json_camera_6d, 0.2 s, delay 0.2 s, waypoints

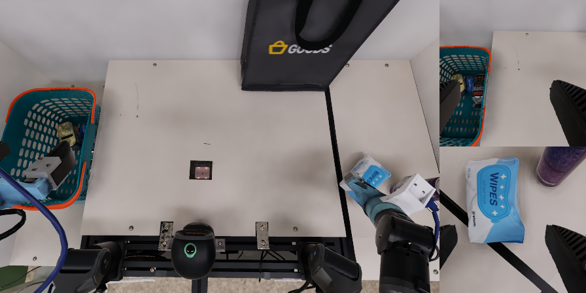R 392 129 589, 39 -9 91, 66 72 -21, 93. L -314 6 380, 0 -56 83, 100 -1 -1, 93. Camera 702, -1 -28 -96
{"right": {"position": [0.392, 0.129, 0.589], "rotation": [0.644, -0.684, -0.343, 0.656, 0.724, -0.214], "gripper": 0.093}, "left": {"position": [-0.314, 0.006, 0.380], "rotation": [-0.010, -0.825, -0.565, 1.000, -0.007, -0.008], "gripper": 0.093}}

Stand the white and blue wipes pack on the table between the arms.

{"right": {"position": [0.400, 0.115, 0.624], "rotation": [0.641, -0.684, -0.347, 0.658, 0.723, -0.210], "gripper": 0.093}, "left": {"position": [-0.314, 0.006, 0.380], "rotation": [-0.010, -0.825, -0.565, 1.000, -0.007, -0.008], "gripper": 0.093}}
